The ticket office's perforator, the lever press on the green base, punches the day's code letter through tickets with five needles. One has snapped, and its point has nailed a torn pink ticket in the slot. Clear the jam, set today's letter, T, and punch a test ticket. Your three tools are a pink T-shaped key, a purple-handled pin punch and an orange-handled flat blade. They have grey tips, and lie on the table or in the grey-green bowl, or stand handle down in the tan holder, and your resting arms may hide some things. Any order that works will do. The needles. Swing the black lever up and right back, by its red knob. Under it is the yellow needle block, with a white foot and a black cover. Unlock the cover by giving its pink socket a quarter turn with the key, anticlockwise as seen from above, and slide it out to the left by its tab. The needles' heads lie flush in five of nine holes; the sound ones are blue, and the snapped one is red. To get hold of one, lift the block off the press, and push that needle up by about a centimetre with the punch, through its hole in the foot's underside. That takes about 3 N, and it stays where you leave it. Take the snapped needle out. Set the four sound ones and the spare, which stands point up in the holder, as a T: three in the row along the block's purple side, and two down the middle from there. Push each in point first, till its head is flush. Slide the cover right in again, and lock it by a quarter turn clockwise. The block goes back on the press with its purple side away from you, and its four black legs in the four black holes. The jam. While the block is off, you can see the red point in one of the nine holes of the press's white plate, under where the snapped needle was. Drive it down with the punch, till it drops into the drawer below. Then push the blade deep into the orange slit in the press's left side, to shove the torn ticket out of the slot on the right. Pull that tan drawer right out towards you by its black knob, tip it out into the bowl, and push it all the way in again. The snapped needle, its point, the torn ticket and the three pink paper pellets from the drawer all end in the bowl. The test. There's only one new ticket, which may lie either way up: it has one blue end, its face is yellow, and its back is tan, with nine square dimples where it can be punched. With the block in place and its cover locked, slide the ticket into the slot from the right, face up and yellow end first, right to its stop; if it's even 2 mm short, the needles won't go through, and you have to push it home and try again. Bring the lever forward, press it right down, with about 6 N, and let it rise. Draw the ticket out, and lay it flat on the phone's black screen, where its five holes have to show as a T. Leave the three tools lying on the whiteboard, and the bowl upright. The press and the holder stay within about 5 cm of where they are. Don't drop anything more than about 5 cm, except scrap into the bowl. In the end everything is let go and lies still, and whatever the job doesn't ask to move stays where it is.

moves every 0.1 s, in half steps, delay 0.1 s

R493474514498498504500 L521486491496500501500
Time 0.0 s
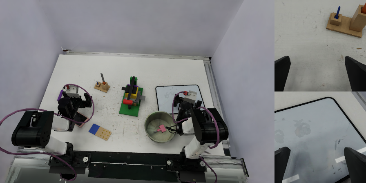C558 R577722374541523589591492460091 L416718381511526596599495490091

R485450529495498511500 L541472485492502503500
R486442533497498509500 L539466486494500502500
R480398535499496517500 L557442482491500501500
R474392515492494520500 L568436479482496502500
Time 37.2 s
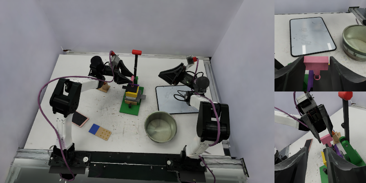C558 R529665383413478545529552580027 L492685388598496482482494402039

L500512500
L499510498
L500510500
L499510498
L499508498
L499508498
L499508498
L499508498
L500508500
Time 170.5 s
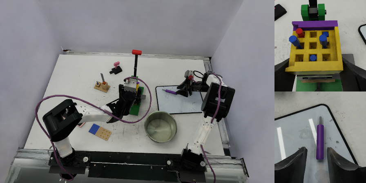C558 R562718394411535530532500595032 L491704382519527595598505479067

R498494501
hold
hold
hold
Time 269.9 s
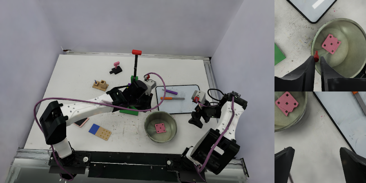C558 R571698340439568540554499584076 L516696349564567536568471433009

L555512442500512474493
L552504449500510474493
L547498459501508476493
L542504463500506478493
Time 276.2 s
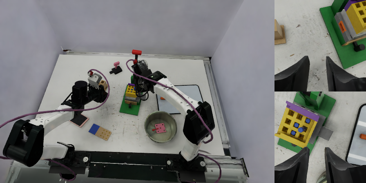C558 R504695378486580559598501522023 L453704378553543574584485449027

R463476549514532500500 L434518570520486506500
R465478542514526500500 L444516556518488505500
R477484530512520500500 L445514555519488507500
R489484519512516500500 L446510560520488506500
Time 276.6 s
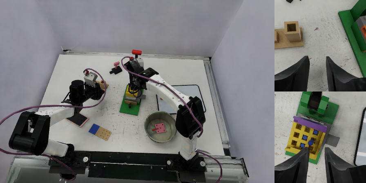C558 R498696383492580560599501512023 L445709386546539580588489454027

R490480518513514498500 L435514569523486506500
R487478520516512499500 L440514558519486507500
R486480519516510499500 L449506553519490507500
R489482519514508500500 L459496546520492506500
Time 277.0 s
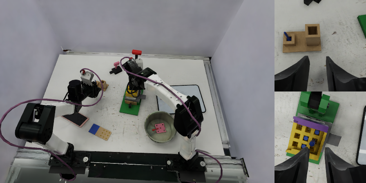C558 R498697382494580559600500509023 L437714394540536584591493460027

R492482520514508500500 L458496545518490505500
R493482522514508500500 L461498542515492505500
R493484522514508500500 L465492537515492505500
R492484520516508499500 L466488536515492505500
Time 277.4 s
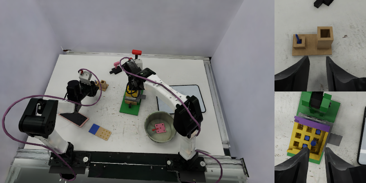C558 R498697382494580559600501509023 L433716397537533587593495463027

R492484520516508499500 L471484536515494505500
R492484520516508499500 L471486536512494504500
R492486520514508500500 L471486536512494504500
R493488522514508500500 L471484536512494504500
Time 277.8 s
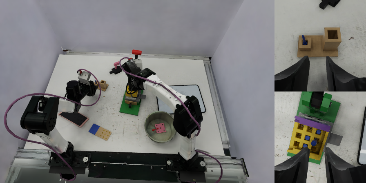C558 R497697382495580560600500508023 L431717399534532588594496465027

R494488520514506500500 L476482533512494504500
R495490518512506500500 L479480530512496504500
R497490514510504501500 L482480527511496505500
R498492511507504500500 L483480525509496503500
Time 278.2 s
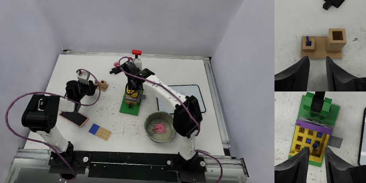C558 R497696383496578563600500507023 L430718401534531589594497466027

R498494508506502501500 L482480524509496503500
R499496506 L482480524509496503500
L484482520508496504500
L490490511
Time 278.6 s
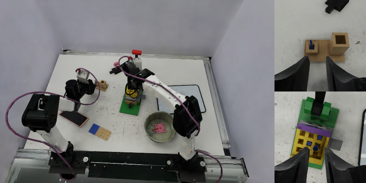C558 R496695385496576565600500505023 L428715403532528590594499467027

L496498505
hold
hold
hold
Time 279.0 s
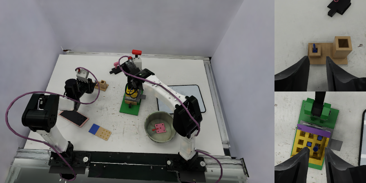C558 R496695385497576565600500505023 L428715404532527591594500467027

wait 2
R498508497 L505514518501502497500
R495516496501500497500 L508528538
R492524496501500497493 L512534547
R494532494501500497493 L512532544503502498500
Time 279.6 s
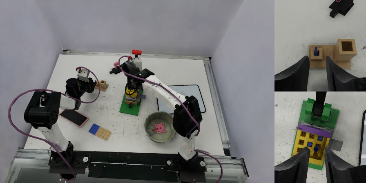C558 R495695385496575566600500506022 L428720408532529590594500467027

R499540496498500497495 L513514534505502497500
R503540498 L515504531508502497500
R504528499 L514496517506502498500
R504520499 L514494507
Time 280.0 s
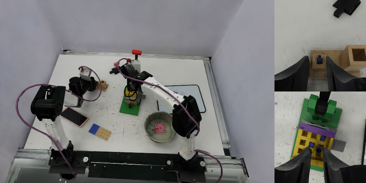C558 R495699384496576565600500506017 L428723413532527591594500467027

R504514499 L512494500
R506514498 L512494500
R507514496 L511496498501502497473
R505514497 L511496498501502497473
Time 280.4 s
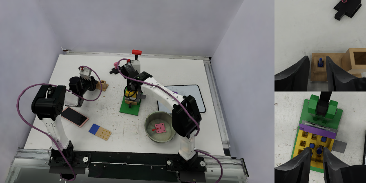C558 R495700384496575565600500506017 L428722414532526591594501467017

R504508499 L509498499501502497484
L506498498
L506498498
L506498498
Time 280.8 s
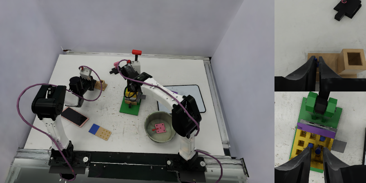C558 R495700384497576565600499506017 L428722414531526591594501467004

R502502499500502500483 L506492498
R502502499500502500483 L506482498
R502500499500502500490 L506474498
R499500498500500500491 L505466497
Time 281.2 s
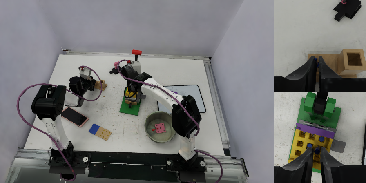C558 R496701384498576565600499505009 L428722414531526591595501467004

R499500498500500500491 L505450497
L506438498
L506442501
R499498498 L504446499
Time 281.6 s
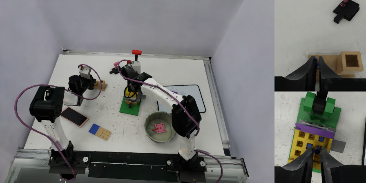C558 R496701384498576565600499505009 L429717414532525591594500467004

R499494498 L502460496
R499494498 L503466493
R499492498 L502462496
R499490498 L502458496
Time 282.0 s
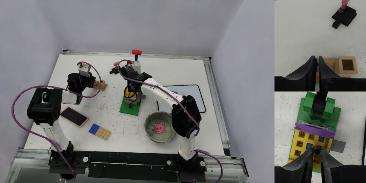C558 R496701384498576566600499505009 L429714414532526591594500467004

R499490498 L502460496
R499484498 L502466496
R499480498 L502472496
R497480499 L502476496
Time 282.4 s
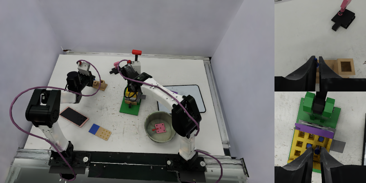C558 R496701384498575566600498504009 L429711414532526591594500467004

R496480498 L502480496
R494480499 L502478496
R494480499 L502476499
R494480499 L502476499
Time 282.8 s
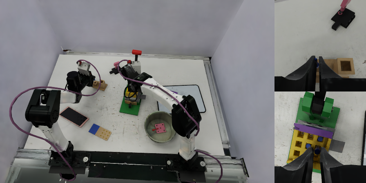C558 R496701384499575566600498504009 L429711414532527591594500467004

R494480499 L503482501
R494480499 L502494499
R494482499 L502506499
R494488499 L501508497
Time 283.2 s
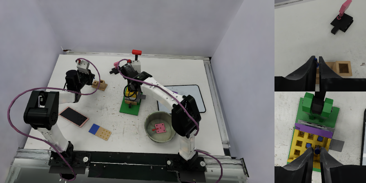C558 R496699384499576565600498504009 L429708414532525591594500467004

R494494499 L500508500
R496496501 L500506500
R497496499 L500506500
R497496499 L500504500
R497496499 L500506500
R497496499 L500504500
R497496499 L500504500
R497496499 L500504500
R497496499 L500504500
R497496499 L500504500
R497496499 L500504500
R497480499 L500504500
R497462499 L500504500
R497444499 L500504500
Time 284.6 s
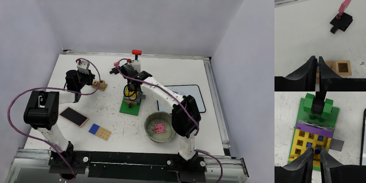C558 R496698384499576565600498504009 L429708414532526591594500467004

R502434499 L500504500
R503454498 L500504500
R509480496 L497504499
R515502505494502494492 L497504499
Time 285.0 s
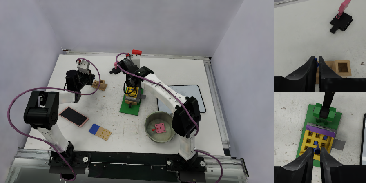C558 R493689385495574567600502506009 L429708414532526591594500467004

R517504518496502493492
R514500529497504495492
R512508533497504492492
R517524530493504490492
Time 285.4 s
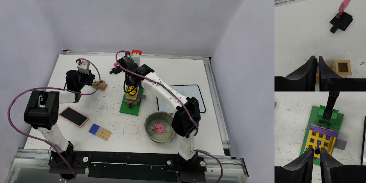C558 R491684386492573568600505507009 L429708414532526591594500467004

R519536526491504487492
R519536526491504487492
R520530523492504488492
R518532517495504489492
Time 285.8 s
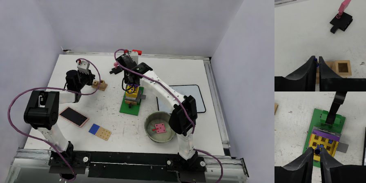C558 R490686388492574567600504507009 L429708414532526591594500467004

R521538510495504489492
R522536512495504489492
R522536512495504489492
R522536512495504489492
R522536512495504489492
R522536512495504489492
R521536510495504489492
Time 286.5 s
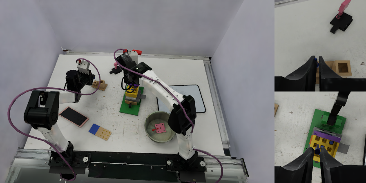C558 R490686388492574567600504508009 L429708414532526591594500467004

R520532508496506491492
R514522507497504492492
R508506504
R505494504
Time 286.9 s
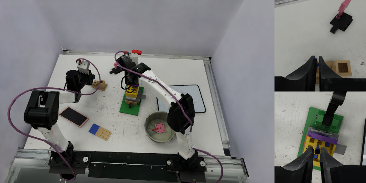C558 R492691389496576565600499507009 L429708414532526591594500467004

R504490502
R503492501
R500492500
R500492500
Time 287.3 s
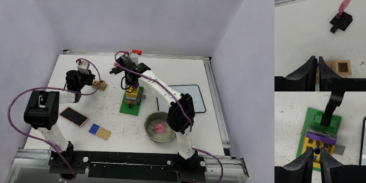C558 R492691389497576565600499506009 L429708414532526591594500467004

R500492500
R499492498
R499492498
R499492498
R499494498
R500504500502502503492
R500516500503504505492
R500526500503504505492
R502530499503504505492
R498514501504504507492
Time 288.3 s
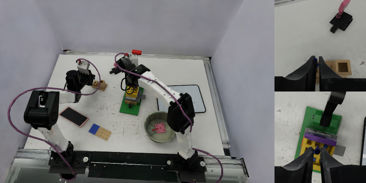C558 R493695389498576564600497506009 L429708414532526591594500466004

R498504504505502508492
R498500504507502510492
R498504501505502508492
R500506500504502507492
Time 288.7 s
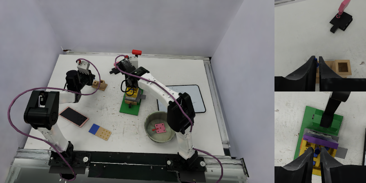C558 R493699389498576565600498505009 L429708414532526591594500466004

R500504500504502507492
R500506500504502507492
R500504500503502505492
R500504500502502506492
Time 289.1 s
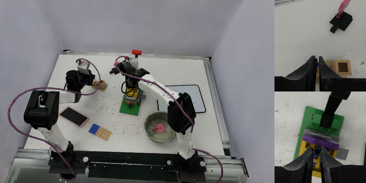C558 R493700389498575566600499505009 L429708414532526591594500466004

R500500500502502506492
R500500500502502506492
R500508500502502506492
R500516500
R498520501
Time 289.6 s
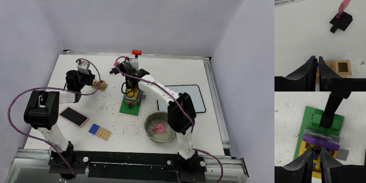C558 R493701389497575566600499505009 L429708414532526591594500466004

R498520501
R498514501
R497514499
R499514498
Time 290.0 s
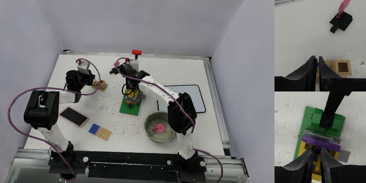C558 R493702389497574567600500505009 L429708414532526591594500466004

R500512500
R499512498499502503514
R500512500499502503505
R499512498
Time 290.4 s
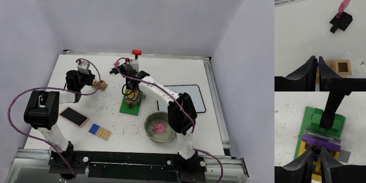C558 R492702390496574567600501505018 L429708414532526591594500466004

R502510499
R500506500
R500506500
R500506500
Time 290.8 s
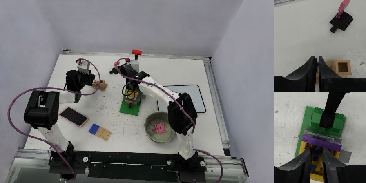C558 R493703389496574567600501505014 L429708414532526591594500466004

R500488500
R500468500
R494460499498498497500
R488454496497496495500
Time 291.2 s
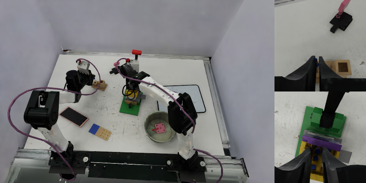C558 R493702389496574567600501504014 L429708414532526591594500466004

R488464496498496494500
R491482494496496493500
R495496489496496493486
R493496490496496493486
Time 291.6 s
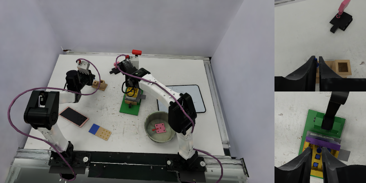C558 R492698390496574567600501504007 L429708414532526591594500466004

R491492494498496494493
R491490494499496496500
R492490496
R497492495
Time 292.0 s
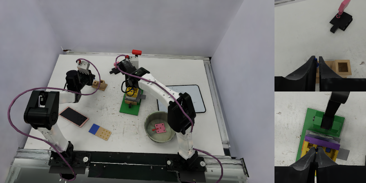C558 R492698390497575566600500504000 L429708414532526591594500466004

R497496495
R496496498
R497498499
hold
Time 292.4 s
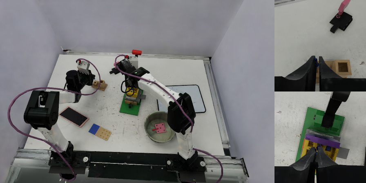C558 R492697389497575566600500505000 L429708414532526591594500466004

hold
hold
R499506503
R498514501
R498522501
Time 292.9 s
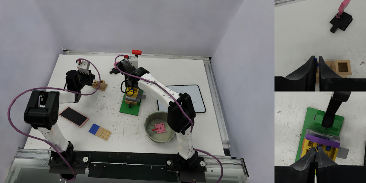C558 R492697389497575566600499505000 L429708414532526591594500466004

R498530501
R500538500
R501546497
R502546499
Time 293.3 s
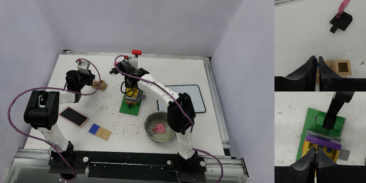C558 R492699390497574567600499505000 L429708414532526591594500466004

R502546499
R501540497
R502534496
R502528496
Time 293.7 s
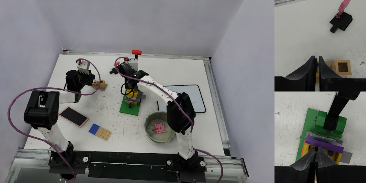C558 R491701390497574567600500505000 L429708414532526591594500466004

R504528495
R504506492
R504486492
R503476486496500498520
R502466477496500498520
